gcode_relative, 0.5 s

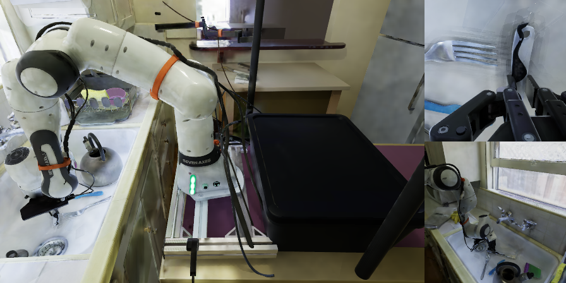R 581 -49 -150, 13 -22 -97, 86 52 -1, 18. Camera -44 633 616, -1 -84 -54, -100 1 0

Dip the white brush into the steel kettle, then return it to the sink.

G91 G1 X0.4 Y1.4 Z-10.9 A0.0 B0.0 C0.0 S3.2
